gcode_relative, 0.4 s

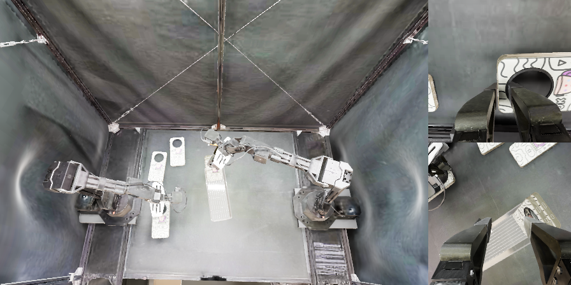R 154 30 240, 0 57 -82, 88 -39 -27, 40. L 5 266 62, 5 -2 -100, -100 -9 -5, 12. Camera -228 10 1255, 42 1 -91, 2 -100 0

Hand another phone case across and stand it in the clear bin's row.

T1 G91 G1 X-5.2 Y25.9 Z-3.1 A3.2 B9.1 C-4.5 S40.7
T2 G91 G1 X29.8 Y-12.7 Z41.8 A-3.9 B-6.5 C-6.6 S0.0
